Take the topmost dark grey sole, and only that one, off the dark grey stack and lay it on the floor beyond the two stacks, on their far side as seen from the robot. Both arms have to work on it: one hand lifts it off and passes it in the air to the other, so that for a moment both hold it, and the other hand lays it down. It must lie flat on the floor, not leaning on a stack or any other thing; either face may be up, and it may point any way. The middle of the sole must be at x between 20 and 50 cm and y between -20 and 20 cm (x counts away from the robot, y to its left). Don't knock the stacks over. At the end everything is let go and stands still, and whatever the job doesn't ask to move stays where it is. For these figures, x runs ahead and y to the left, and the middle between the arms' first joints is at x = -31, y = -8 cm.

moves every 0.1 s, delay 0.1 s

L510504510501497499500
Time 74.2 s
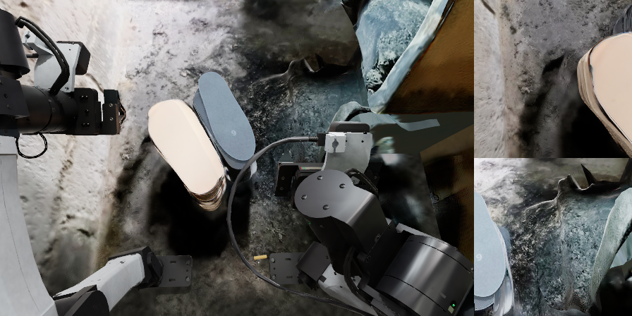C571 R530604290498555584600500503098 L435606307501589545600499499098

L521508520501495498500
L526511527501492497500
L526513528501489496500
L525513529501487496500
L525512528501487496500
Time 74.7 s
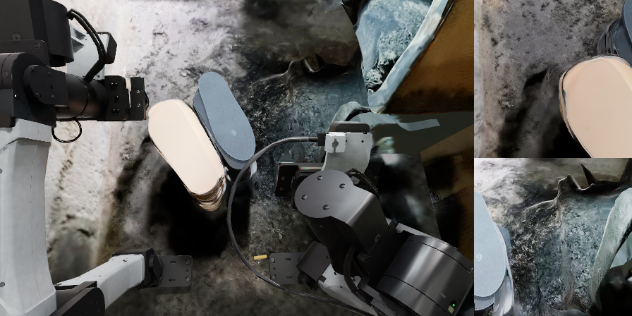C571 R530604290498555584600500503098 L446610317503589546600495503098

L525512528501486497500
L525512529502486497500
L524511529502487497500
L524511529502487497500
L525509531503487497500
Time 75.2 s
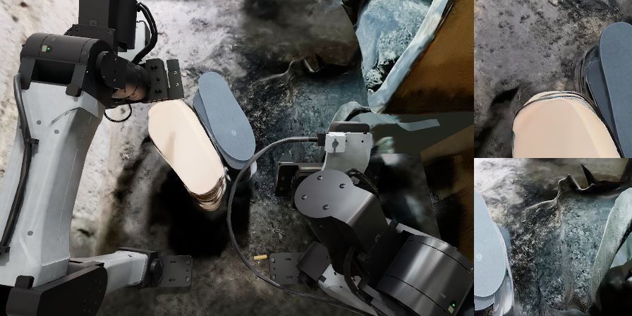C571 R530604290498555584600500503098 L458617328501589545599491514098

L526504532505487496500
L526502533506487496500
L526502534506487496500
L525503533506488496500
L523510531502490499500
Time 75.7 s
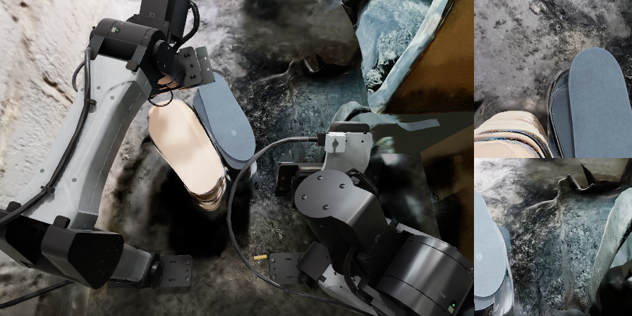C571 R530604290498555584600500503098 L471625340499589546595487527098

L520512527500492500500
L517513525498494501500
L510506516499496501500
L508503514500497502494
L507501512500498502494
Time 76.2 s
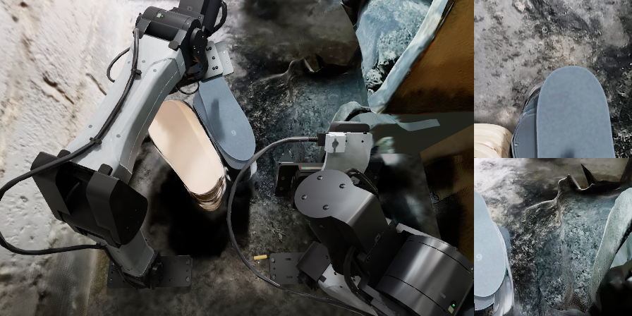C571 R530604290498555584600500503098 L476632347496591540594490532094

L509504513
L507506511500499502500
L506504510500499502500
L506500510
L506500509501499501500
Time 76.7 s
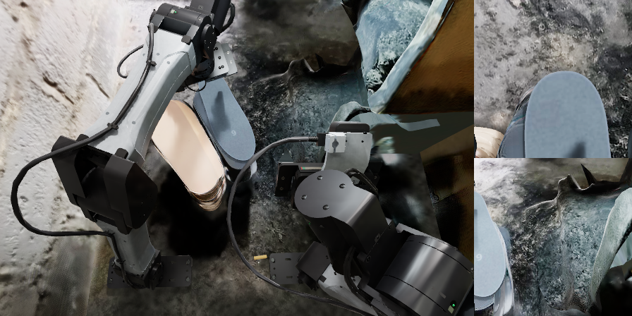C571 R530604290498555584600500503098 L478636349495593537594492533093

L506500508500499501500
L506501509
L505500508
L504497506
L503495506
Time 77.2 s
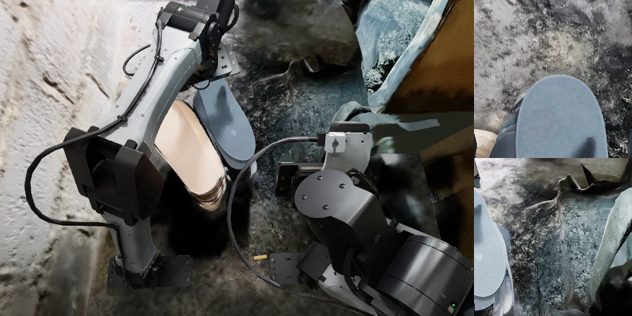C571 R530604290498555584600500503098 L479638350494594535594494533093

L503494506
L503494506
L503494506
L503494506
L503494506
L502496504
L502497503
L502497503
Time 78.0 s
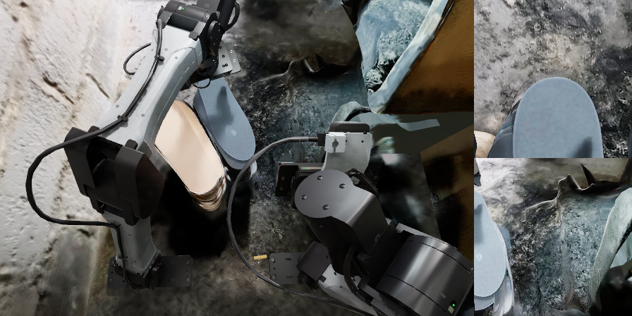C571 R530604290498555584600500503098 L480638350495593536594493533093

L502497503
L501497503
L501497504
L501497504
L501497504
L501497503
L501497503
L501497503
L502507504497501502500
L502516504495502503500
L503519505494503504500
L502517503495503503500
L503511504497504502500
L503507504498504502500
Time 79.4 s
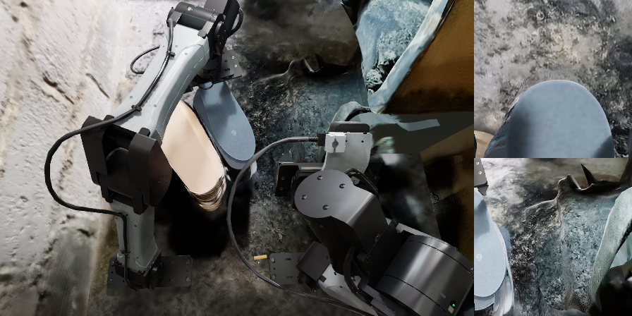C571 R530604290498555584600500503098 L480645351491596528594499533093

L503507504498504501500
L503506503498503501500
L503506502499503501500
L503505503
L503507502
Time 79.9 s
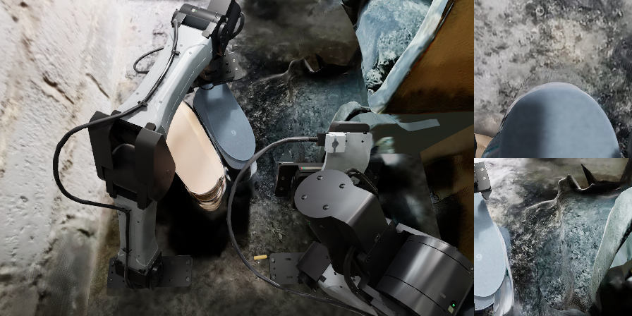C571 R530604290498555584600500503098 L480647351491596526595500532093

L502508502
L502508500
L501506499
L502505500
L502505500
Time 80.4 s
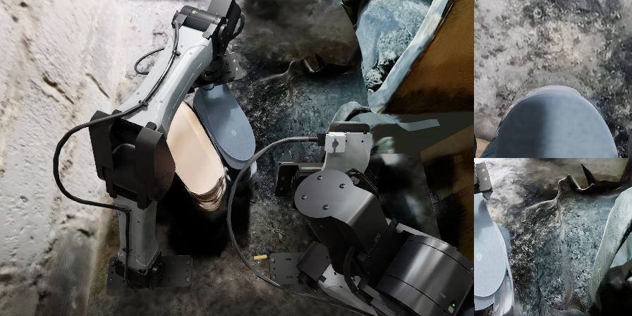C571 R530604290498555584600500503098 L480648352491596526595500532093

L501505499
L502505500
L502505500
L502505500
L501505500
L502504500
L502504500
L501505500
L502504500
L502506499499502500486
L502507500499502500486
R493512499497494499500 L502506499499502500460
R486524498494488499500 L501506499499502500460
R479534496492482498500 L503494497499501501460
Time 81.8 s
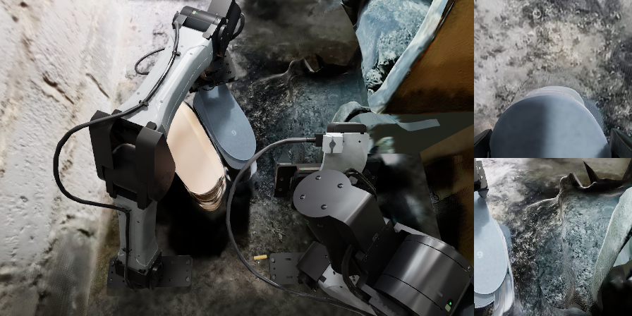C571 R528609290493558581600499509098 L480648352491596526595500532070

R477535494491479498500 L505482495499500501460
R477533494491479498500 L510474492500499500460
R479529494492480499500 L514471495504498499490
R481524495493482499500 L514476494504497499490
R486514496496487500500 L508482496503497499490
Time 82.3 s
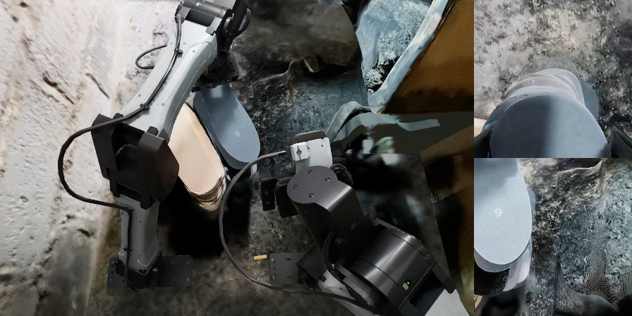C571 R521621289480567572596498528098 L484643348490597523595502531070

R488510496497489501500 L506482497504497499490
R490509498498491501500 L505482497504497500490
R491509498498492501500 L507481495504497500490
R491508498498493501500 L508480497504498499490
R492507499499494501500 L506482497504498499490
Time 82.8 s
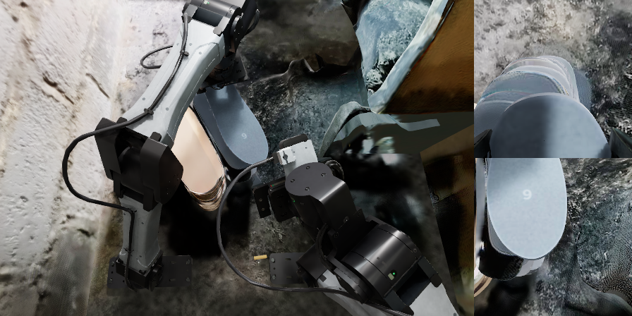C571 R518626288473570566592499539098 L486640345490597523594502534070

R493507499499495501500 L504482498504498499490
R494507500499495501500 L504484497503498500490
R495506500499495501500 L505483497504498500490
R496503500499496501500 L504486500504498500490
R496501500 L502489500503499500490
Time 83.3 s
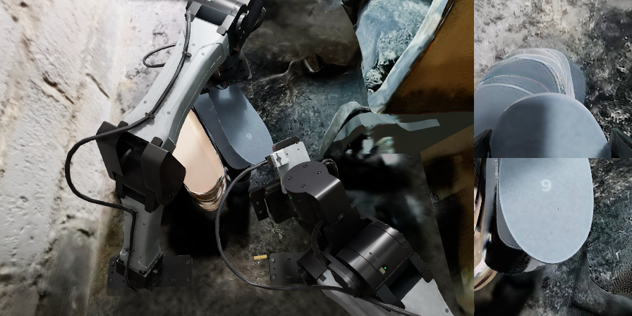C571 R516629287469572562590500544098 L488637343489597523594502535070

R497500501 L500490502504499500490
R498499501 L500492502503499500490
R498499501 L500492501
R499499502 L500492501
R499499502 L500492501
R499499502 L500492501
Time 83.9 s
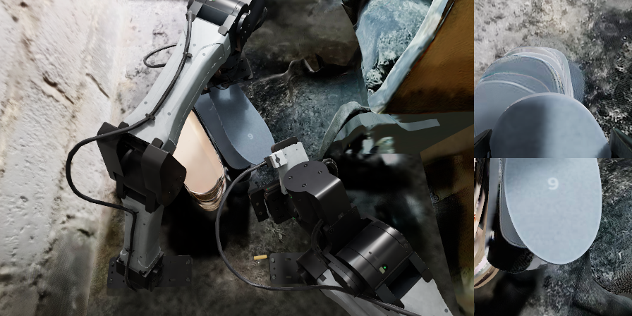C571 R516629287469572562589500545098 L488636344489597524593502536070

R498499501 L500492501
R498499501 L500492501
R498499502 L500492501
R498499501 L501493501
R498499501 L501494500
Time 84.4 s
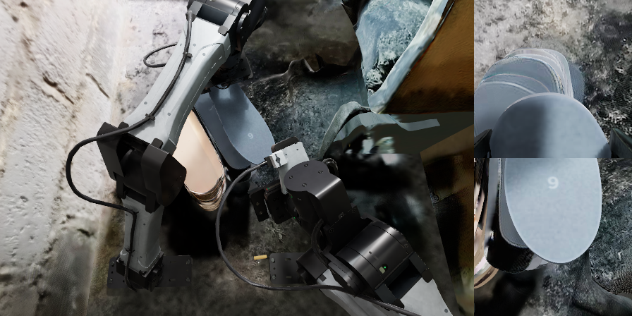C571 R516629287469572562589500545098 L488636344489596525593501536070

R498499501 L500495500
R498499501 L500496500
R498499501 L500496500
R498499501 L500496499
R498499501 L500496499
R498499501 L500496499
R498499501 L500496499
R498499501 L500496500
R498499501 L500496500
R499499501 L500496500
R498499501 L500498499
R498499501 L500498499
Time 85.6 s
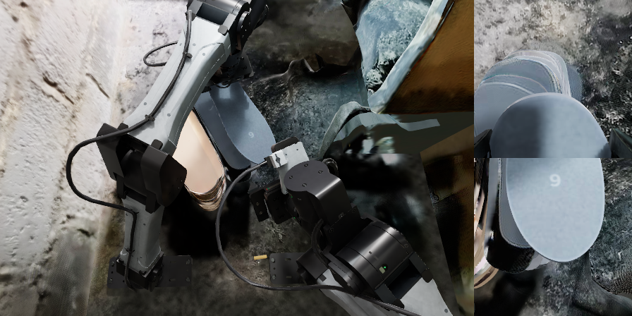C571 R516628288469571563589500545098 L488635344489596526593501536070

R499499501
R498499501
R498499501 L499498499
R499499501
R498499501
R498499501
R499499501
R498499501
R495506512501499501500
R491513522502497502500
R490520526501496501500
R488522524500494500500
R486516524499494500500
R486511524499495499500
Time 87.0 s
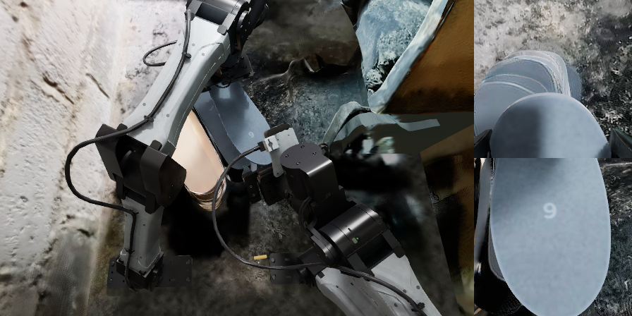C571 R511634300466569564588501547098 L488634344489596526593500536070

R490507516499496499500
R491502514 L500502500
R491498516
R490495518
R493492514
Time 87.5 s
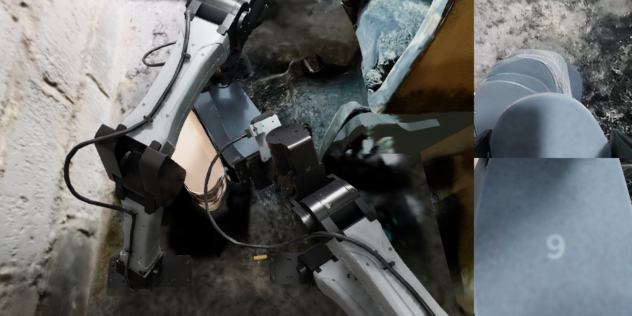C571 R508640305467573559587500549098 L488634344489596526593501536070

R493487513503500503500
R493483514504500503500
R493483515504500503500
R493484515504500503500
R493484515504500503500
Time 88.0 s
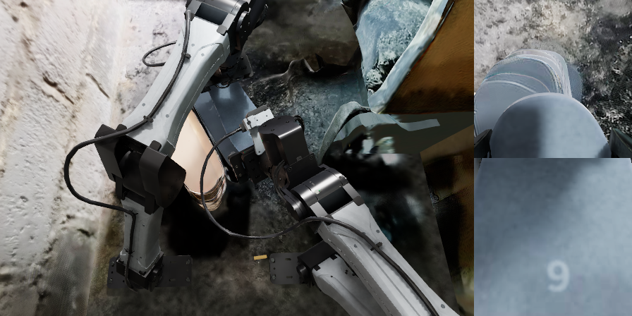C571 R506641308467573559587500549098 L488634344489596526593501536070

R493484515504500503500
R494484513504500503500
R495484510504500503500
R496483509504500503500
R497483508504500503500
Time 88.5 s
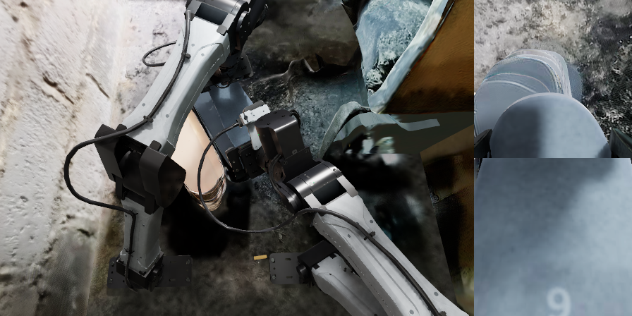C571 R505641310467573559587500549098 L488634344489596526593501536070

R497483508504500503500
R497484508504500503500
R497484508504500503500
R497484507504500503500
R497484507504500503500
R497484507504500503500
R497484507504500503500
R497484507504500503500
R497487506503500502500
R498492504
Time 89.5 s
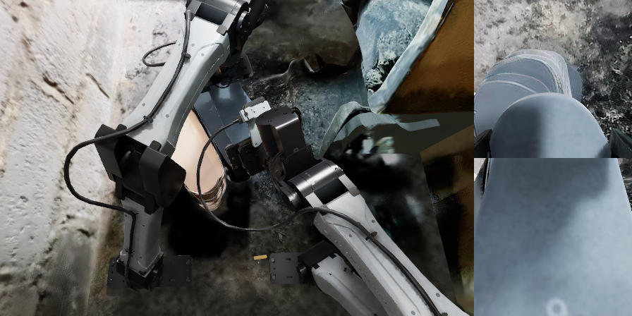C571 R504637311465571562587501549098 L488634344489596526593501536070

R499496502
hold
hold
R500499501500500500460
R500499501500500500460
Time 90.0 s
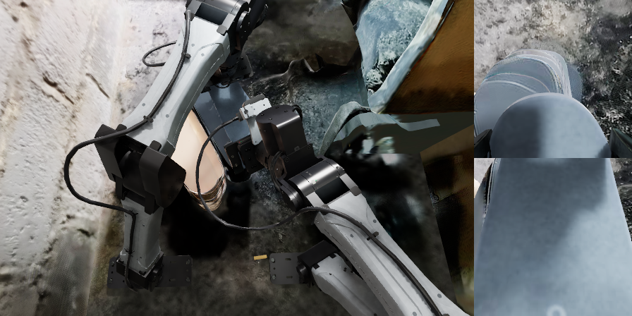C571 R504637312465570562587500549089 L488634344489596526593501536070

R499499500500500500460
R499499500500500500460
R500499500500500500460
L500501501500500500529
L500501500500500500529
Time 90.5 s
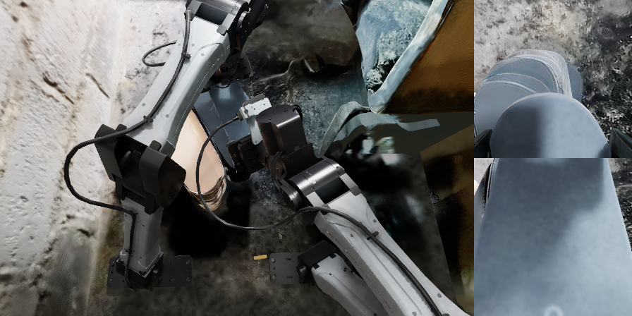C571 R504637312465570562587500549089 L488634344489596526593501536074

L500501500500500500523
hold
hold
hold
L494491512506498502500
L487483523513496504500
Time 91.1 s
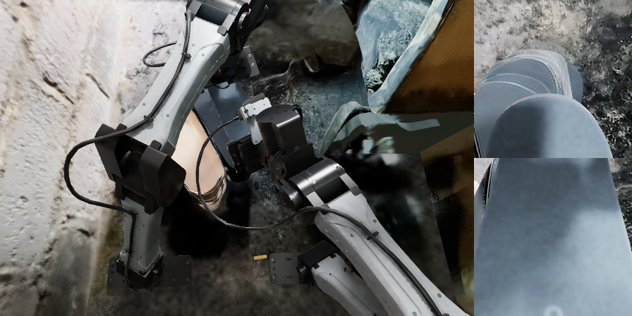C571 R504637312465570562587500549089 L488635344489596526593501536097

L486481524513496504500
L478476525514496504500
L471470527516496503500
L467467528517497502500
L464465523516499503500
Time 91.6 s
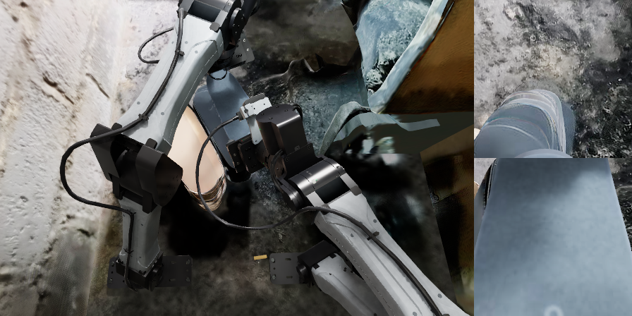C571 R504637312465570562587500549089 L482629355486589543591494541097

L464466521514500503500
L464469521513501503500
L461471514513502504500
L459472505512503504500
L470477498508503504500
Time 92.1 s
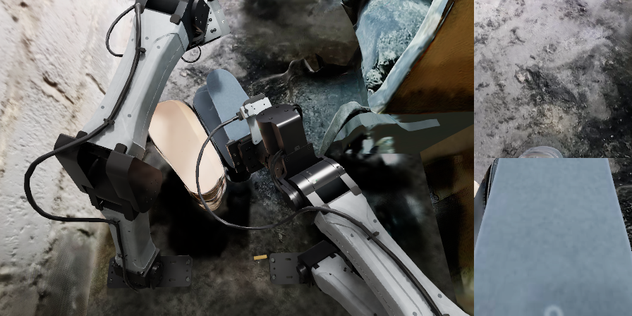C571 R504637312465570562587500549089 L469619364485578560590486541097

R496501515 L476481486502506504500
R493501529499501500490 L481488476498509504500
R492502539499502500490 L479490471496510503500
R492500541499502500490 L479488466496511502500
R491498541500502500490 L480488462496512502500
